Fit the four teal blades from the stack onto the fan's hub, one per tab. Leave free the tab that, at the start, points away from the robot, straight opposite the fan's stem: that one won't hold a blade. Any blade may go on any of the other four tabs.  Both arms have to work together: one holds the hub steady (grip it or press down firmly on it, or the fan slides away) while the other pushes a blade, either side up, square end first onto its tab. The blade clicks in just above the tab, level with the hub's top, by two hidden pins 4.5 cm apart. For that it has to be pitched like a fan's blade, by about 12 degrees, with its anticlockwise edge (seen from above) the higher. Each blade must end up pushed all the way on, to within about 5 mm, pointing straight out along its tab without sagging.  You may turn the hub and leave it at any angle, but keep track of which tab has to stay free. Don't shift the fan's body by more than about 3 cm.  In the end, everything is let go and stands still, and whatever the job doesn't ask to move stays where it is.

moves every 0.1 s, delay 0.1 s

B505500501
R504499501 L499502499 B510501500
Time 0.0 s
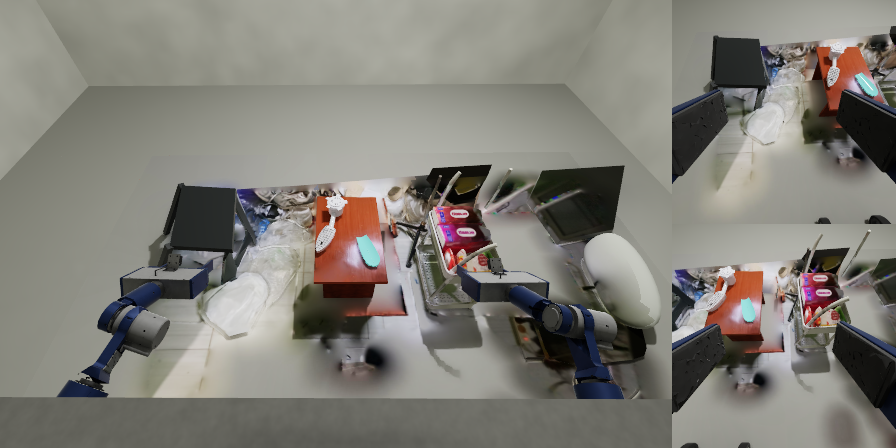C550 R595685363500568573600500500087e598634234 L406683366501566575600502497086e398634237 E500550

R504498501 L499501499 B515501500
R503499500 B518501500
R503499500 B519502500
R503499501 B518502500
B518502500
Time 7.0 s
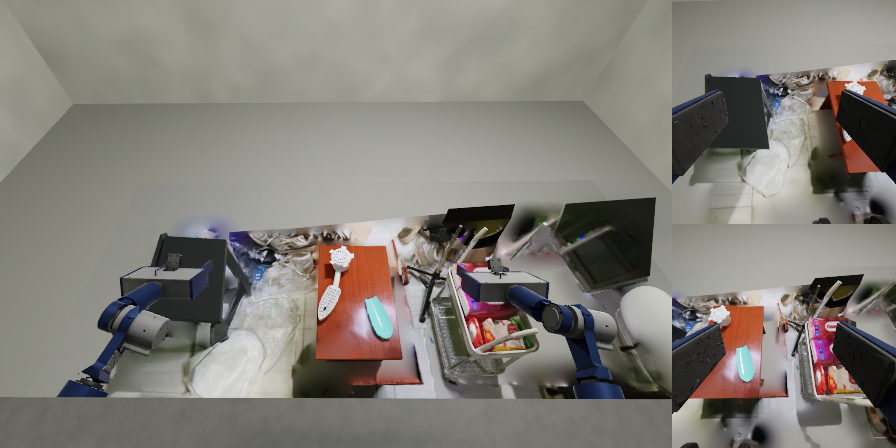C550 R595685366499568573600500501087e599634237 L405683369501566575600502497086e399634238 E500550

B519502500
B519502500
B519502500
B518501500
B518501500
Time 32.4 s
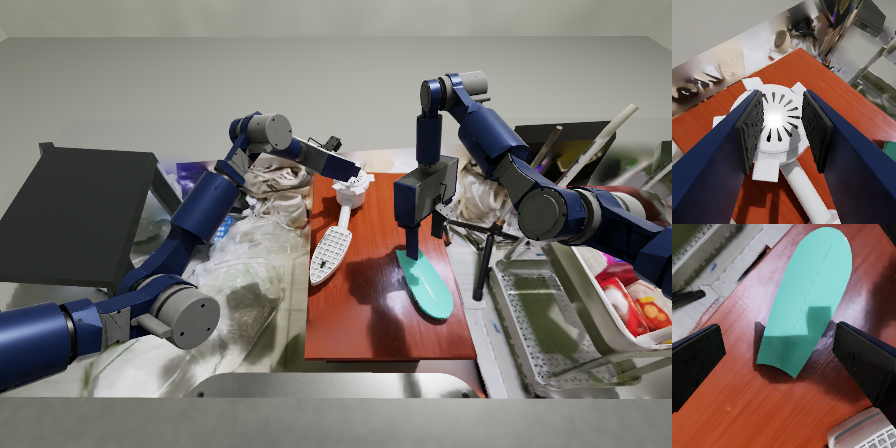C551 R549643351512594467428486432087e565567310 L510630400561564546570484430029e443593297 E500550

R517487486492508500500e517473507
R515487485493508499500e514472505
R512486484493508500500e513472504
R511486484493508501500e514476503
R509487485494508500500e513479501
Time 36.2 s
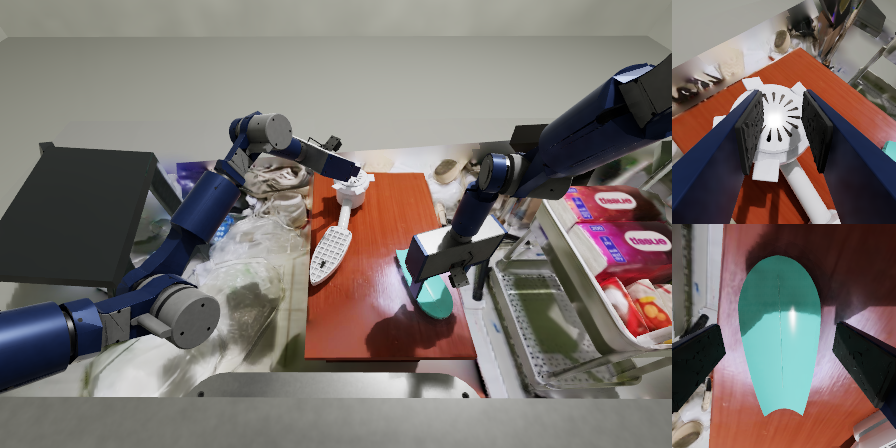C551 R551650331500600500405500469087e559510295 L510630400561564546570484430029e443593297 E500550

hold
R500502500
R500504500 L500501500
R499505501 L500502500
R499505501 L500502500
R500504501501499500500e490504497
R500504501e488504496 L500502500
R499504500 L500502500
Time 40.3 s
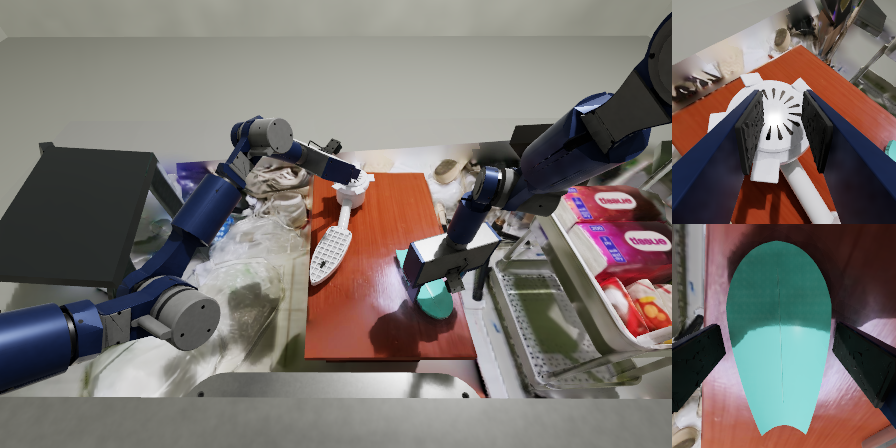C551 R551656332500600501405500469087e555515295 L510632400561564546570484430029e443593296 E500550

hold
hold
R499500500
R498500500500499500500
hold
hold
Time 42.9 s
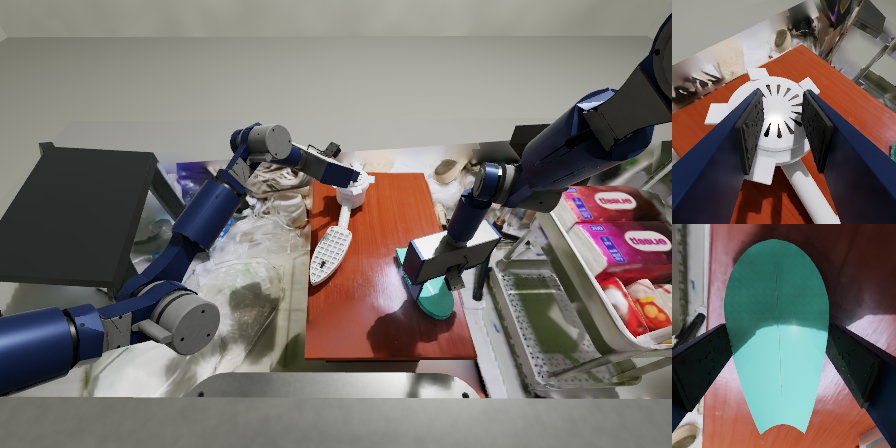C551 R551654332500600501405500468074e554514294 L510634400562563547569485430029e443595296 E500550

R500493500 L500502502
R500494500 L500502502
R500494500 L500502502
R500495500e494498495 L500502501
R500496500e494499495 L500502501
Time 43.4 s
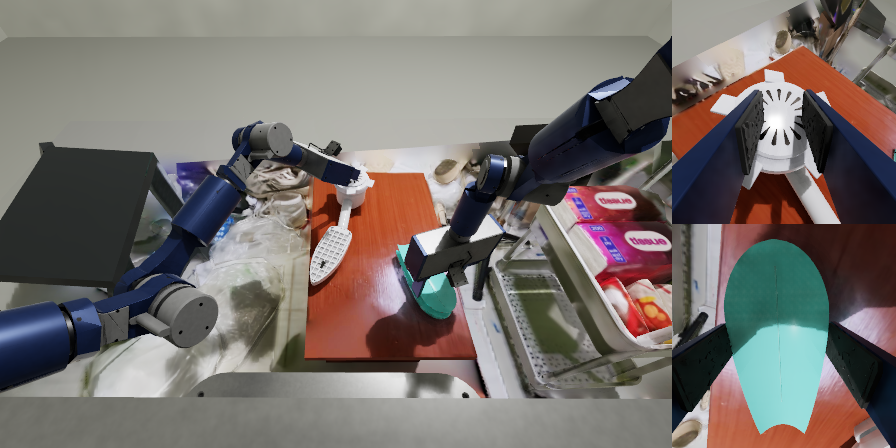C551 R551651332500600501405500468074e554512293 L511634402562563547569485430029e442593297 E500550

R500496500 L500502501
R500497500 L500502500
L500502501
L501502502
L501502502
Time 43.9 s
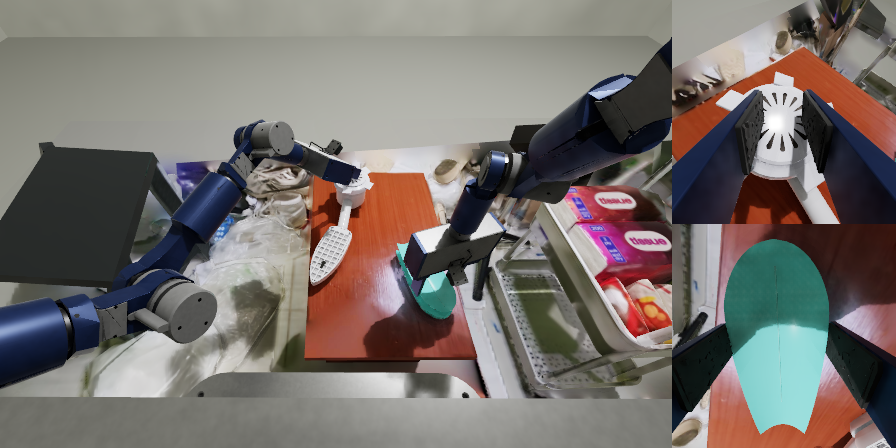C551 R550649332499600501405500468074e552511291 L511634403562563547569485430029e442592298 E500550

L500503500503500503500
L500503499506500506500
L500505498506500507500
L500505498505500507500
L500505498502500504500
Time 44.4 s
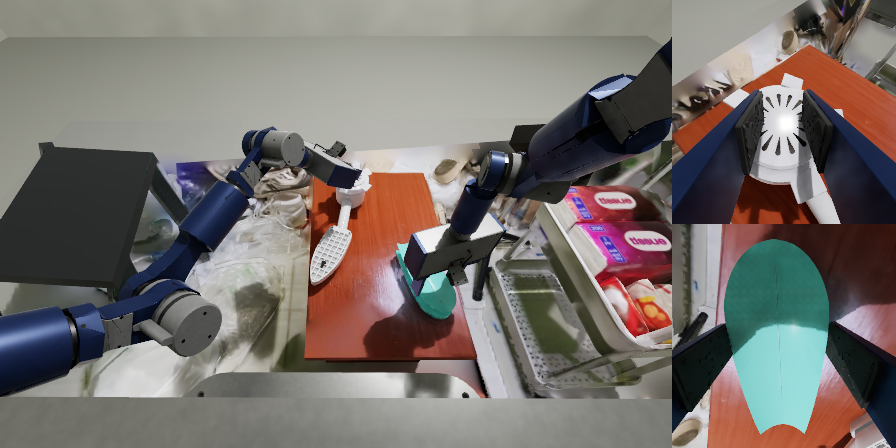C551 R550649332499600501405500468074e552511291 L511634403556564553570497429028e444594296 E500550

L499505497
L498506497
L499506497
L499505498
L499504498
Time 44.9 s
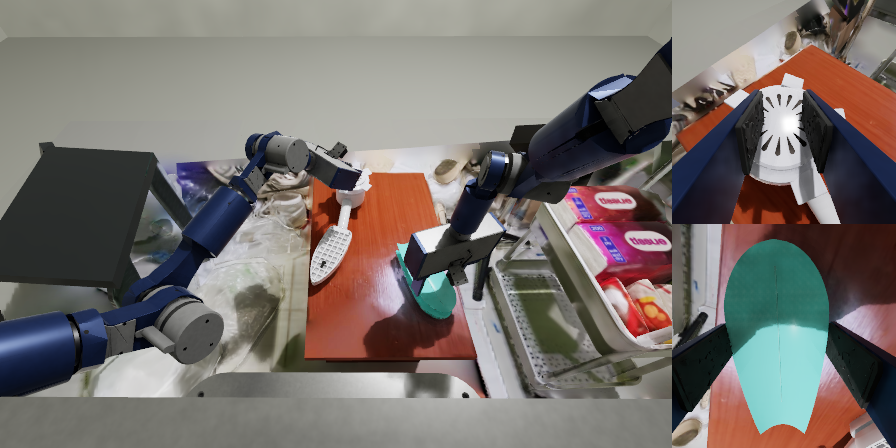C551 R550649332499600501405500468074e552512291 L511634403555563554571498430028e444595294 E500550

L499504498
L498505498
L499504498
L499504498
L499504498
L499504498
L498504498
L498504498
L499504498
L499505498
L499505498
L499504498
R498500503500498500500e502501502 L499504498
R491498509500494501500e504503504 L498504498
R485497518500488501500e505505507 L498504498
R482495526501484500500e507508510 L499505498
R483493532502482499500e508510512 L499504498
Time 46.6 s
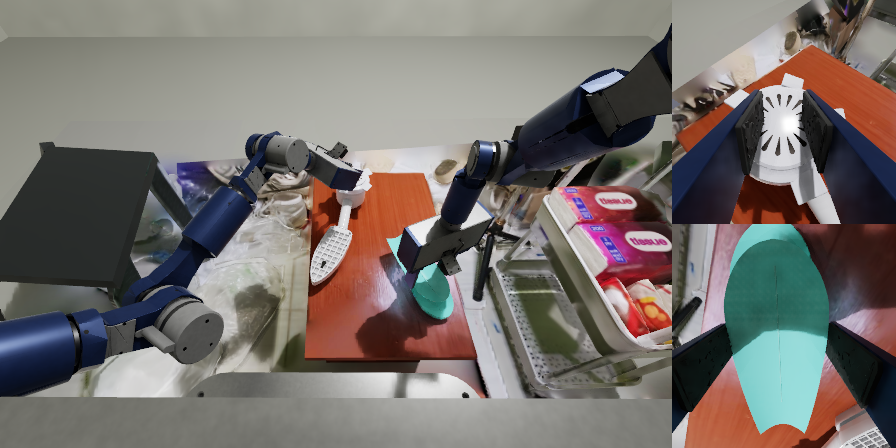C551 R546648338499600501410500455074e554513293 L512634403556563554571498429028e444595294 E500550

R487490539503481497500e509512513 L498504498
R492487543504482496500e510513514 L498504498
R498485546506484495500e510513513 L499504498
R504485545506487494500e509512511 L499504498
R507484541506491494500e508511510 L498505498
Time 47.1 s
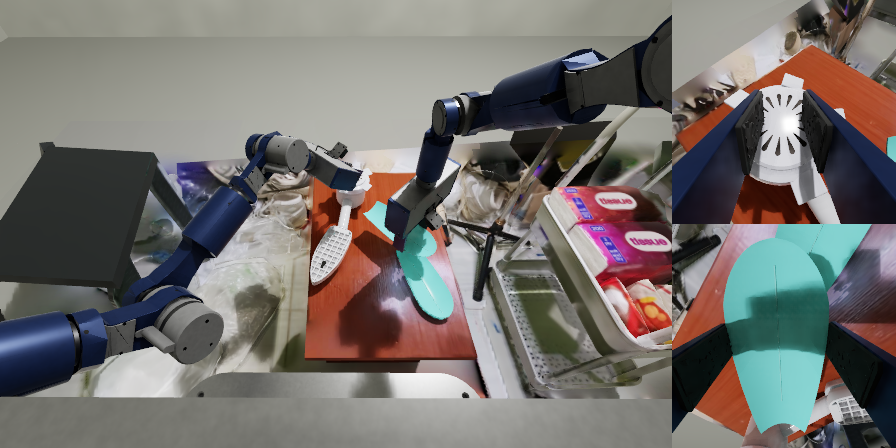C551 R541641360505599510430510429074e558519300 L512634403556563554571498429028e444595294 E500550

R508487531505494495500e506508507 L498505498
R506492518503497497500e504505504 L499504498
R503497506e502502501 L499504498
L499504498
L499504498
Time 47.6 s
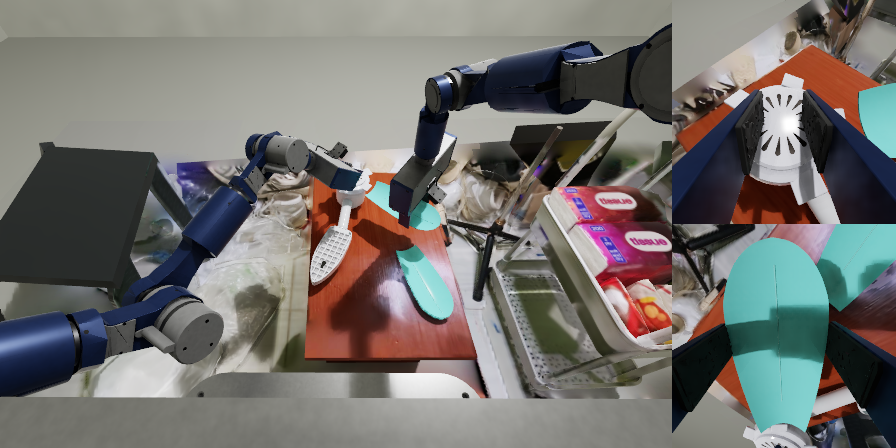C551 R544636371510598516437519424074e561523303 L512634403556563554571498429028e444595294 E500550

L498504498
L498504498
L499504498
L499504498
L499505498
L499504498
L498504498
L498505498
L499504498
L499504498
L499504498
R498497505500500499500 L498504498
R497494510 L498504498
R497494510500501499500 L499504497
R497497505 L499505498
R496500503 L499505498
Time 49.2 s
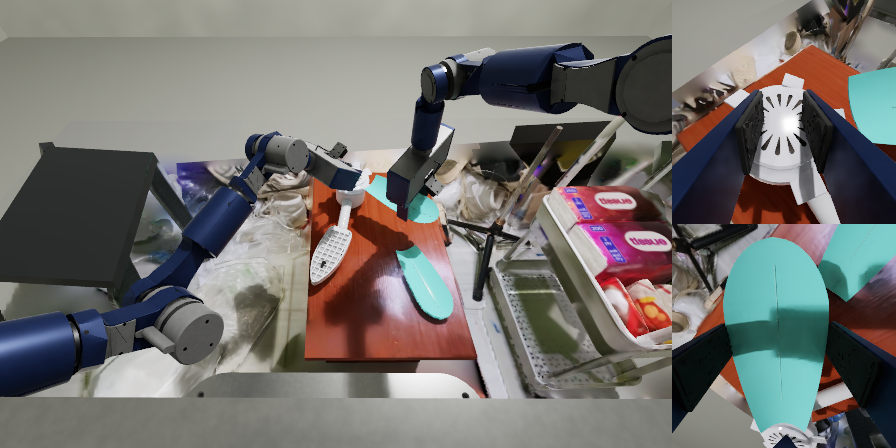C551 R543634374511598516436519425074e561525304 L512634403556563554571498430028e444595294 E500550

R498501501 L499504498
R498500501 L498504498
R497500503 L498504498
R498501502 L499504497
L499504497
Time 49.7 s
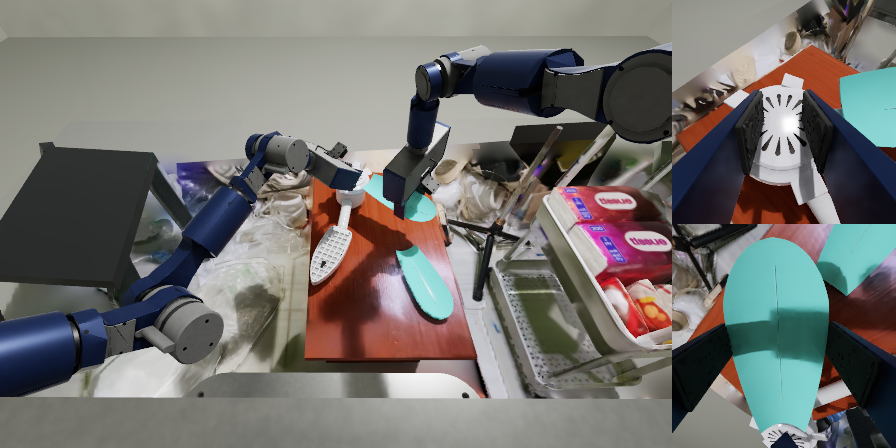C551 R542634375512598515436519425074e560527304 L512634403556563554571498430028e444595294 E500550

L499505498
L499505498
L499504498
L499504498
L499504497
L499504497
L499505498
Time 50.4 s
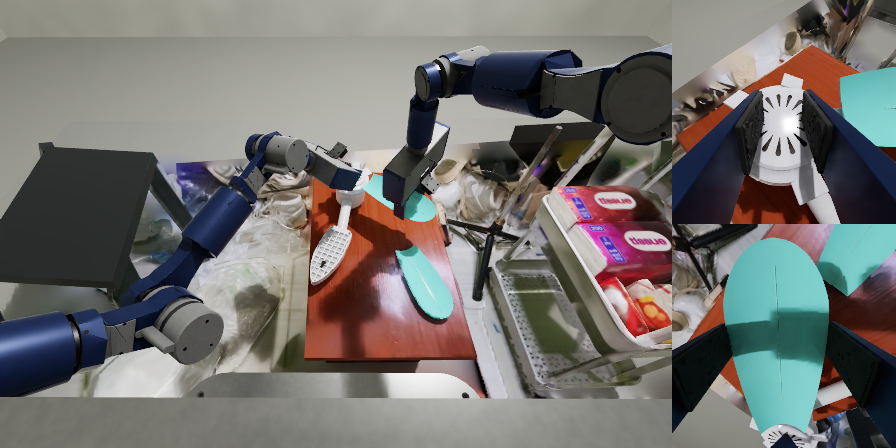C551 R542634376512598515436519425074e560528304 L511634403555563554571498430028e444595294 E500550

L499505498
L499504498
L499504497
L499504497
L498504498
L499504498
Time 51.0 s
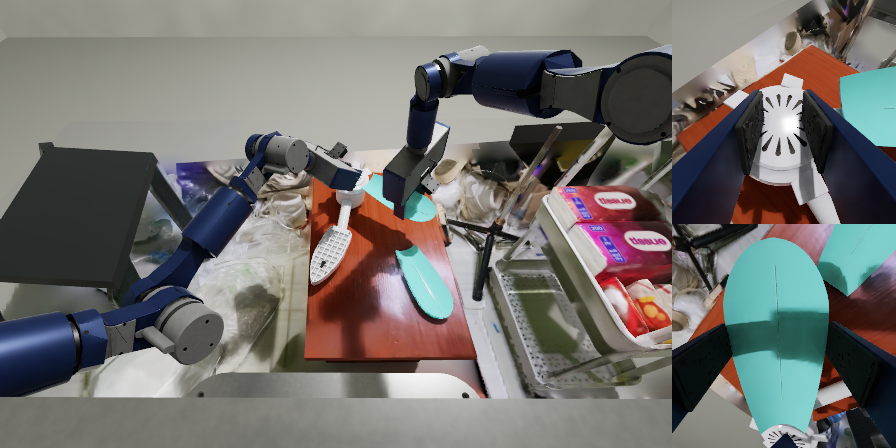C551 R542634376512598515436519425074e560528305 L511634403555563554571498430028e444595294 E500550

R500501499 L499505498
R499503499500499500500 L499504498
R498502501 L499504497
R497500502 L499504497
R497500502 L499504497
R498500503500499499500 L500504497
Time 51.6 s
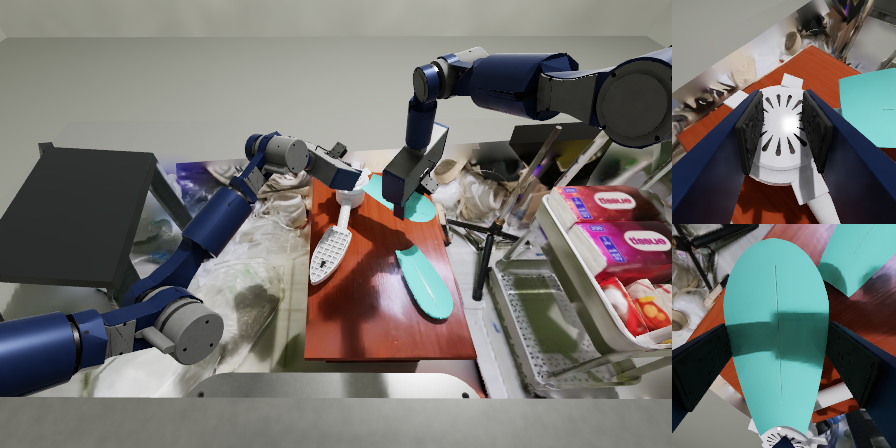C551 R542635376512598515437519425074e560529305 L511634403555563555571498430028e444595294 E500550

R498500504 L500505497
R497500504 L500505497
R496500504500499501500 L501504496
R497500503 L500504496
L500505497
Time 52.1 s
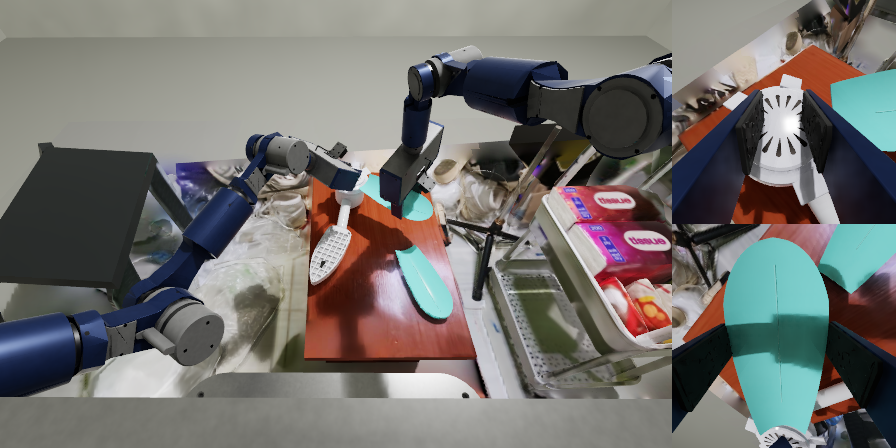C551 R541635377513598515439519423074e560532306 L511634404555563555571500430028e445596294 E500550

L500505497
R501499499 L499504498
R502500498 L498504498
R502500497500502500500 L498504498
R502500496 L498505498
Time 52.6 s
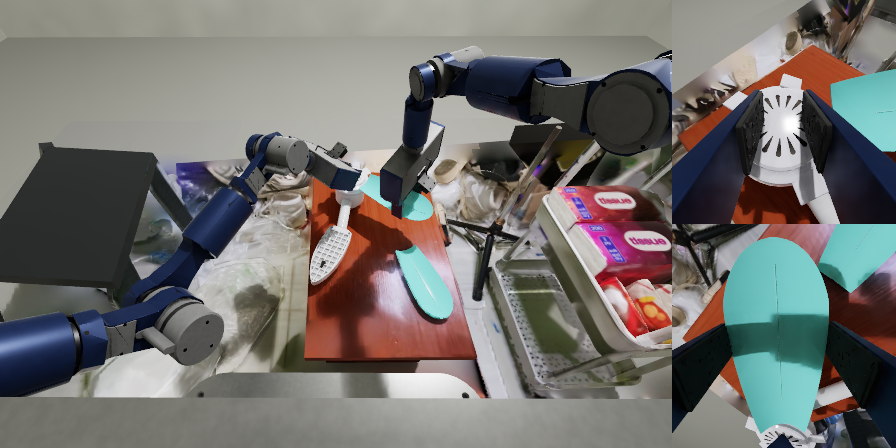C551 R541635377512598515439519423074e560531305 L511634404555563555571499430028e445595294 E500550

R502500498 L499505498
L499504498
L499504498
L499504498
L499504497
L499504497
L499505498
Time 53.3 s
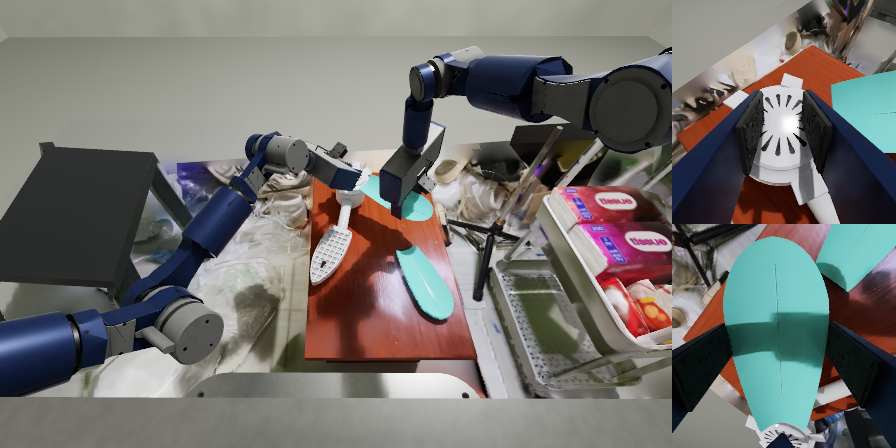C551 R540635376512598515438519424074e560530305 L512634403555563554571498430028e444595294 E500550

L499505498
L499504498
L499504498
L499504497
L498504497
L498505498
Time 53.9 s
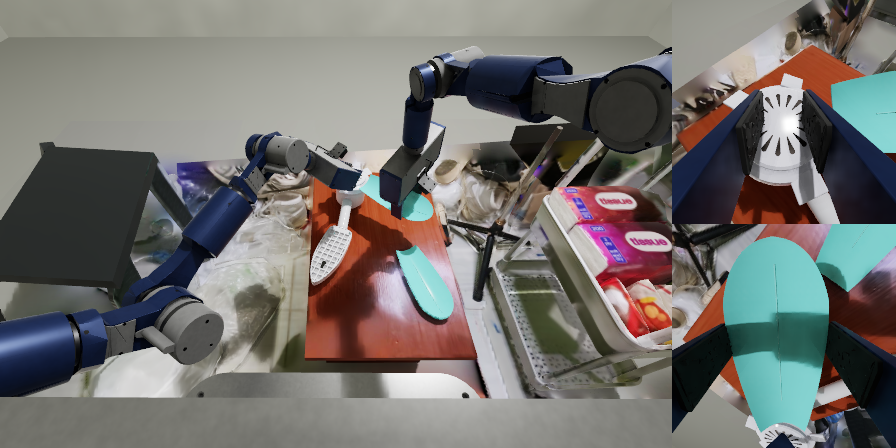C551 R541635376512598515438519424074e560530305 L512634403556563554571498430028e444595294 E500550

L499505498
L499504498
R500500500500500500514 L500500499
R500500500500500500513 L501497500
R500494498 L501497500
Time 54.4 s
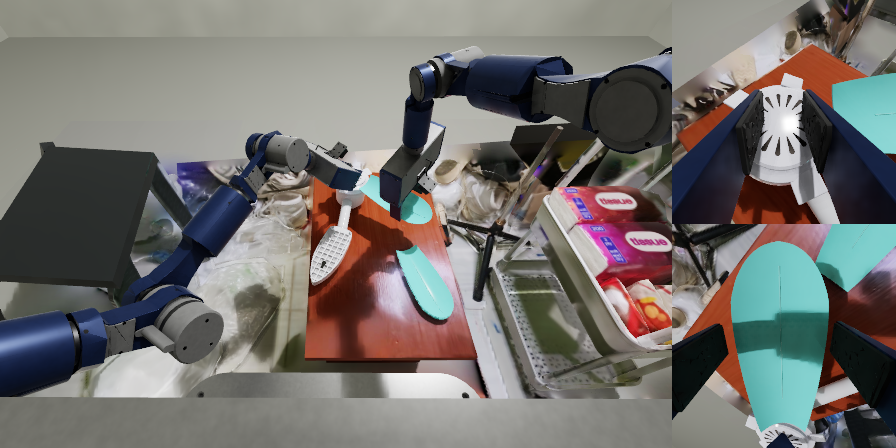C551 R541635376512598515438519424084e560529305 L512634403555564554571498429028e444595295 E500550

R500488497 L501495500
R500487497 L501494501
R501491497 L501496501
R502493496 L498498500501500501500
R503493495 L495499500502500502500
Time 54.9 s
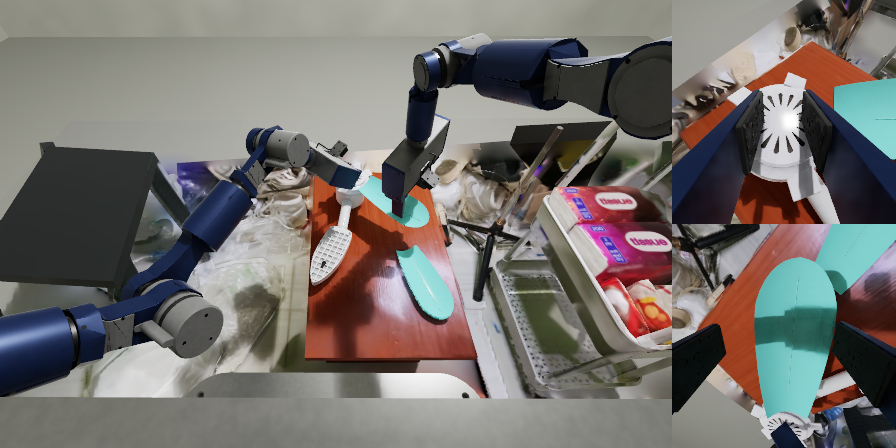C551 R541630375512598515437519425086e560525303 L511634403554565553570499429028e445594295 E500550

R504493496 L495499500503500502500
R504494496 L495500500
R503494496 L495501500501500502500
R503495496 L496500500502500502500
R502495497 L496500500
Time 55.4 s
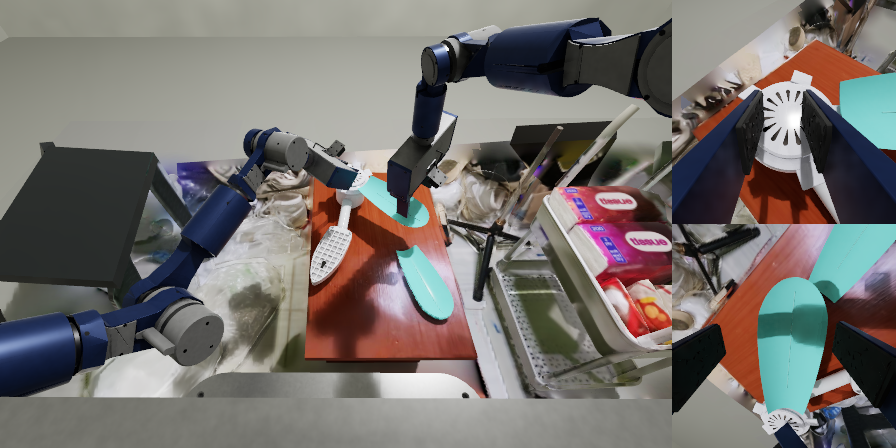C551 R543627372512598515437519425086e560520301 L509633403552565555570504429028e445596294 E500550

R502495497e496494494 L497501500501500502500
R502496497e496494494 L497500500
R503497499 L497500500501500501500
R502497498 L497500500
R502497498 L498500500501500501500
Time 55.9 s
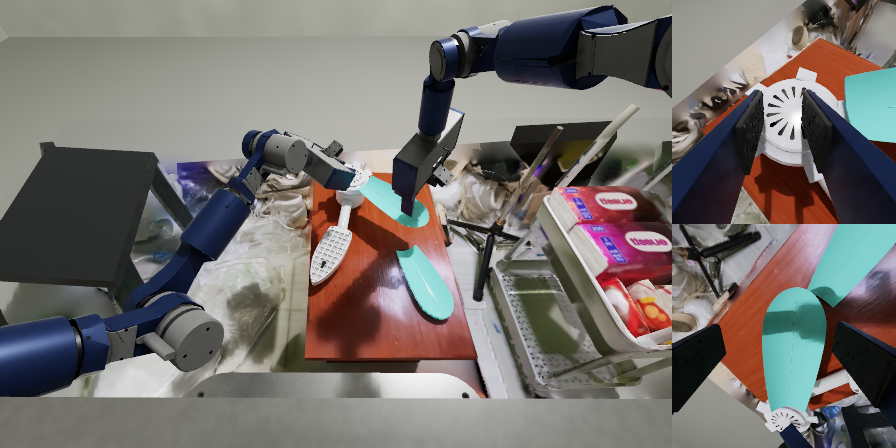C551 R545624371512598515437519425086e559517299 L507633403551565557570507429028e444597293 E500550

R501497498 L498500500
R501497498 L498500500501500501500
R502497498 L497500500
R502497498 L497500500501500501500
R502497498 L498500500
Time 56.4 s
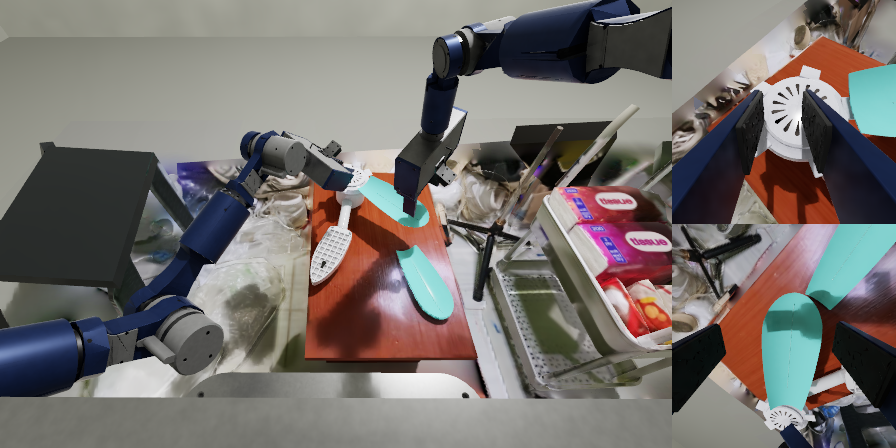C551 R545623369512598515437519425086e559515298 L506633404550565558570509429028e444598292 E500550

R501497498 L498500500501500501500
R501497498 L497500500501500502500
R501498498
hold
hold
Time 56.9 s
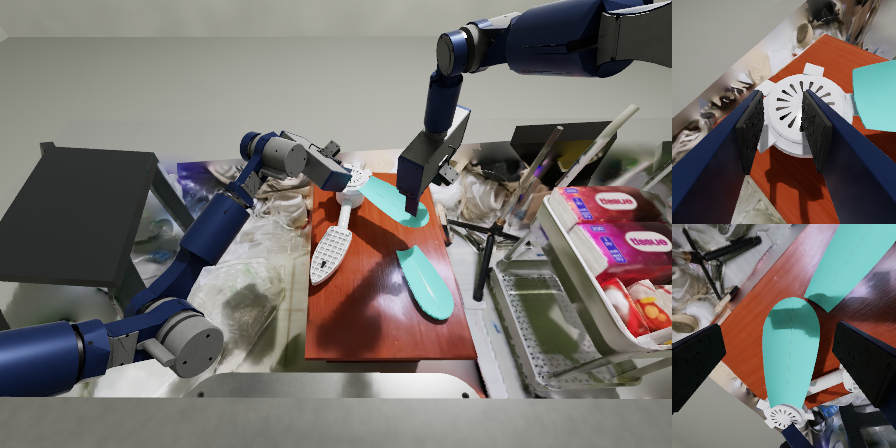C551 R546621368512598515437519425086e560513297 L505633404548565559570512430028e444599292 E500550

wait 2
R500505497500501501500e500499500
R501516488499505503500e502499500
R502529476497511506500e504498501
R502537465496516507500e505498501
R504541456495519507500e506497501
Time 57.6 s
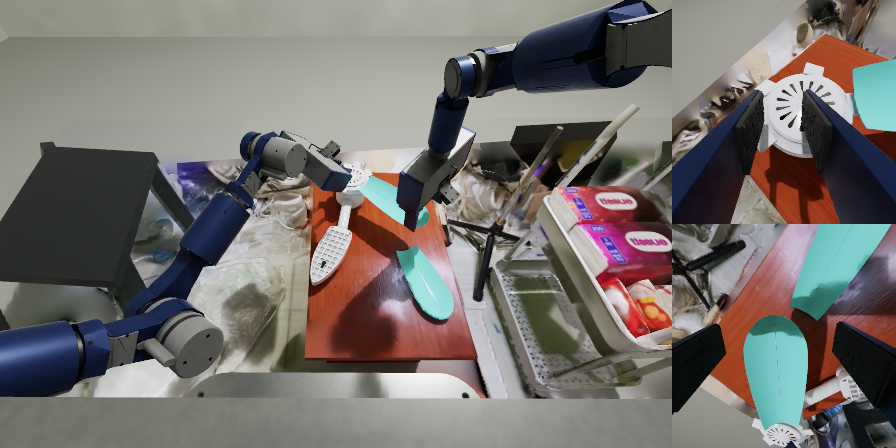C551 R546630361508599511428513432086e561512297 L505633404548565559570512430028e444599292 E500550

R506539451495520507500e506497500
R508534450495520506500e506496500
R508527453496518504500e506497500
R507519462497515502500e504497500
R504511477498509501500e502499500
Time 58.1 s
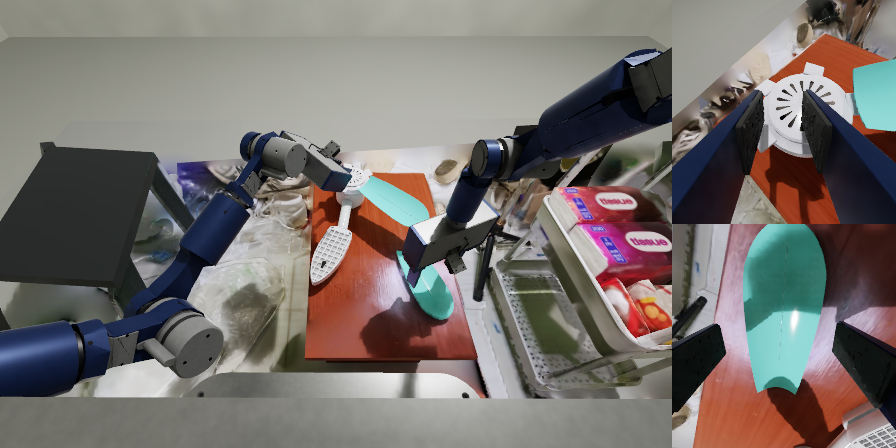C551 R550649335500600502408500462086e564510297 L505633404548565559570512430028e444599292 E500550

R501504493500503500500e501500500
hold
hold
hold
hold
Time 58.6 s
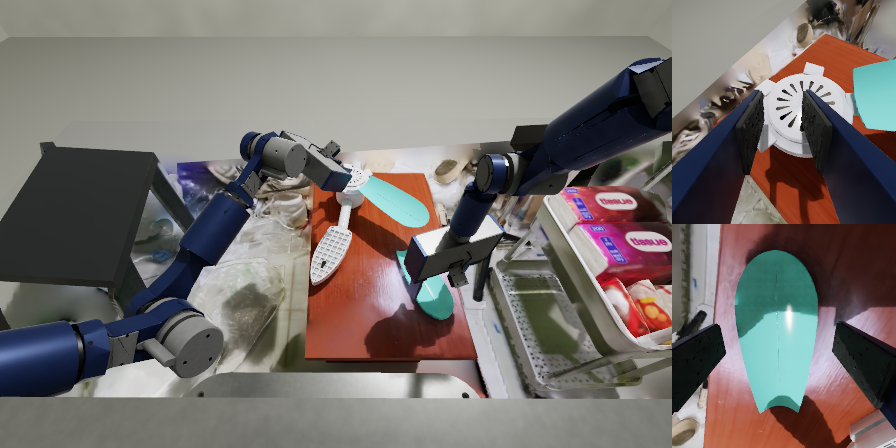C551 R551650332500600501406500467086e564510297 L505633404548565559570512430028e444599292 E500550

R501505500 L499505500
R501510500500501500500 L498509499
R501511500500502499500 L497510498
R500507500e486505497 L498506499
R500506500e486505496 L501503498
R500507499 L502502496
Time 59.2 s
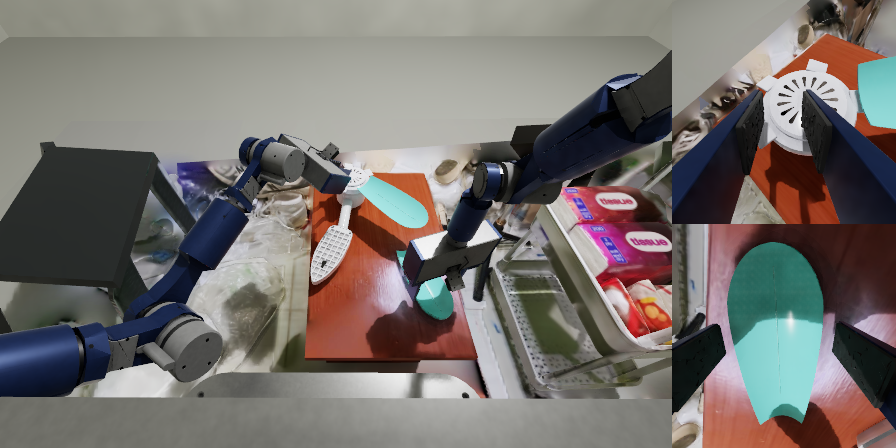C551 R551654332500600501405500469086e562513298 L504634404549563560570512430028e444600291 E500550

R500507499 L502502496
R500504500 L504503496
Re489502495 L505502496
Re487502494 L503502497
L503502497
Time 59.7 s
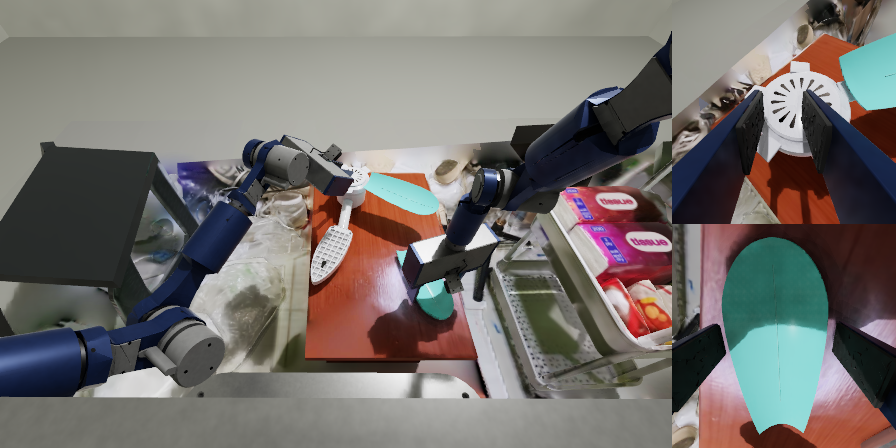C551 R551656332500600501405500469086e559515297 L506634403548563560570513430028e445601290 E500550

L504502498
L504503498
L504502499
Re491502496 L504502499
Re490502495 L504502499
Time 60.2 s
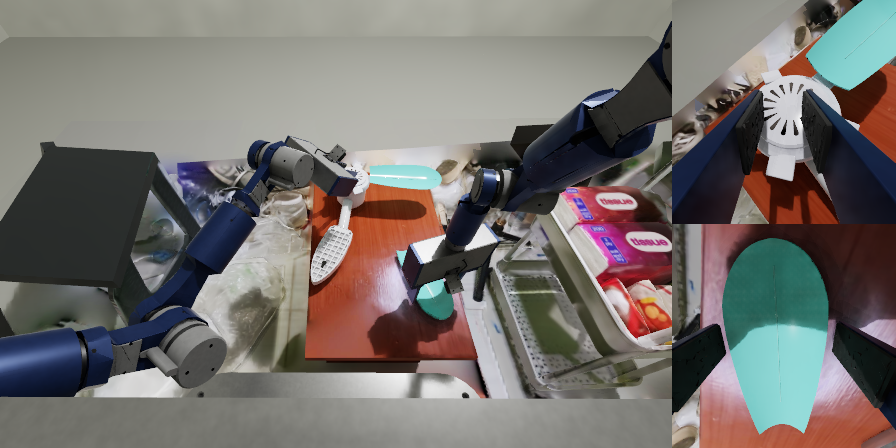C551 R551656332500600501405500469086e557515297 L508634402549563560570512430028e446600290 E500550

L502502499
L502502500
L503502501
L503502500
L502502500
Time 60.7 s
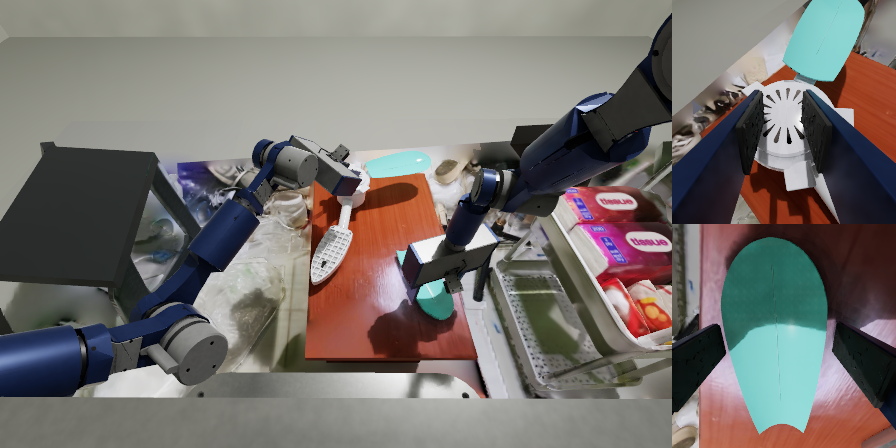C551 R551656332500600501405500469086e555516296 L510634402549563560570512430028e446599291 E500550

L501502501
L502502501
Re494502497 L503502502
Re493502497 L501502501
L500502500
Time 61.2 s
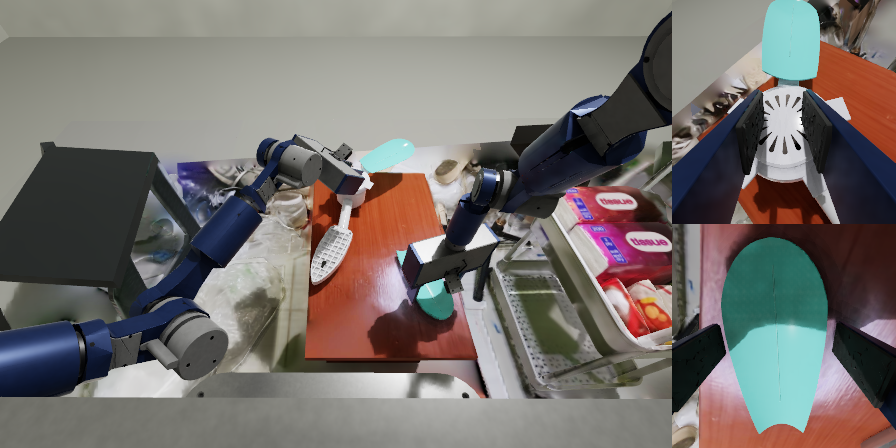C551 R551656332500600501405500469086e554516295 L512634403549563560570512430028e447597292 E500550

L500502499
L499502499
L499503499
L499502499
hold
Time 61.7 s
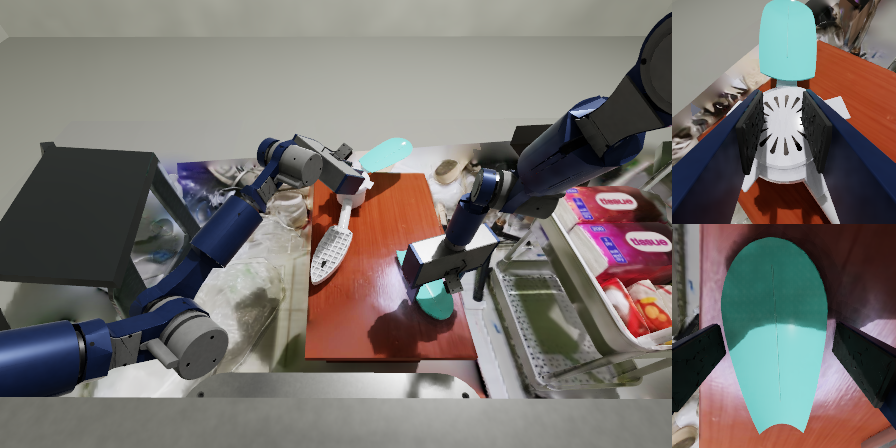C551 R551656332500600501405500469086e554516295 L512634403549563560570512430028e447597292 E500550

L500502499
L500502499
hold
hold
L499502499
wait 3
R500501500500500500485
R500501500500500500485
R500500500500500500494
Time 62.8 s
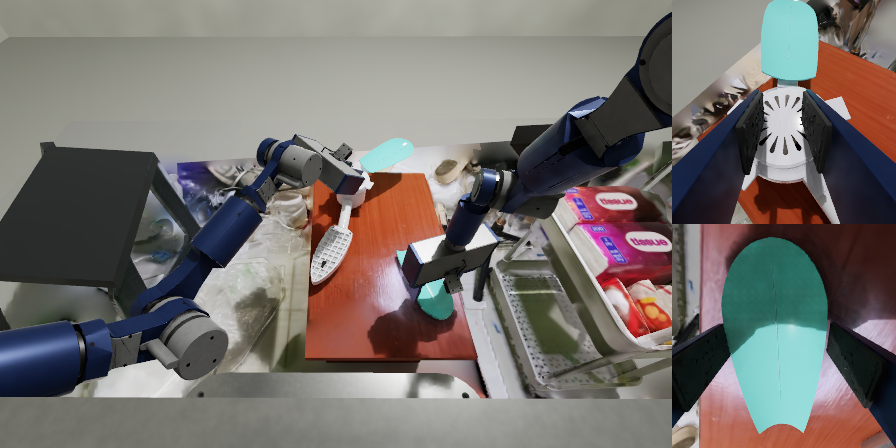C551 R551656332500600501405500469075e553516295 L512634403549563560570512430028e447597292 E500550

hold
hold
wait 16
R500498500 L501502500497501497500
R500495500 L501503501495501495500
R500494500 L500502501495500496500
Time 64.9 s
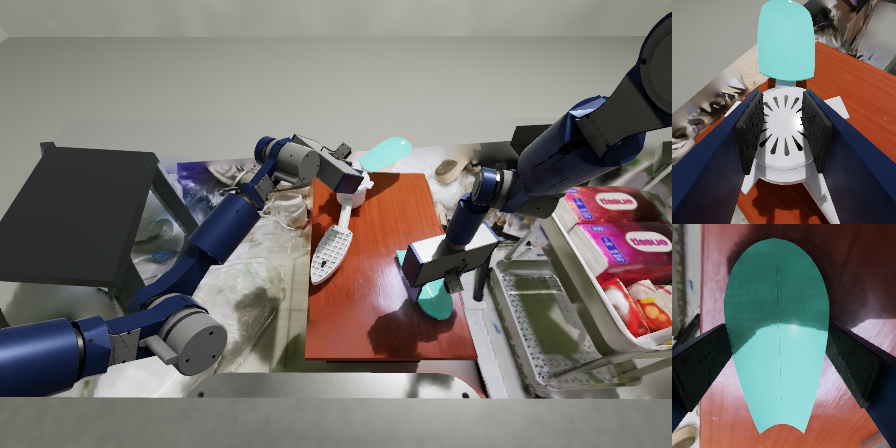C551 R551656332500600501405500469074e553516295 L512634404551563558570508429028e446596293 E500550

R500495500 L499502500496500497500
R500495500 L499502499497500497500
R500496500 L499503499497500498500
R500497500 L499503499
R500497500
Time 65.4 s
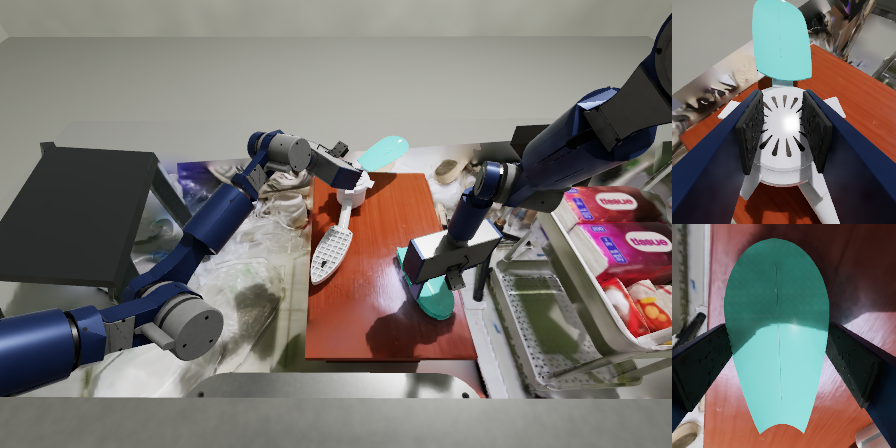C551 R551653332500600501405500469074e553514293 L512634404555564554571499429028e445594295 E500550

R500496500 L499503499
R500496499 L499503498
R500496499 L500503498
R500496500 L499503498
R500496500 L499503499
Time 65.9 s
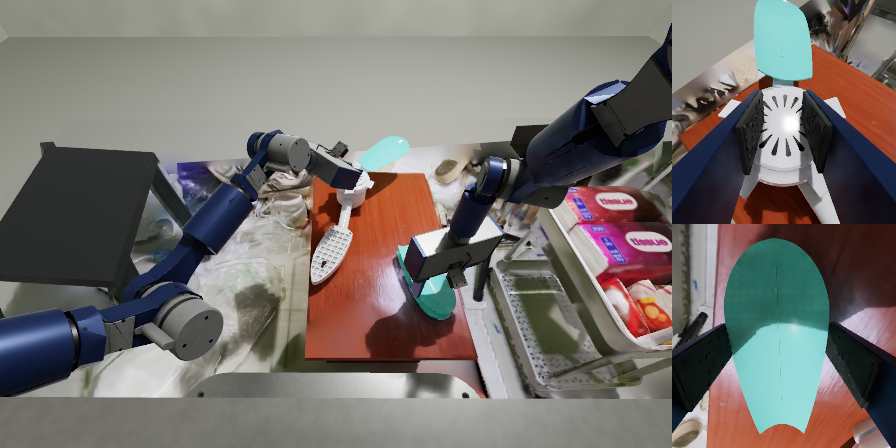C551 R551651332500600501405500469074e553512292 L512634404555564554571499429028e444594295 E500550

R500497500 L499504498
L499504497
Re495501497 L499505497
Re495501497 L499505497
L499504498
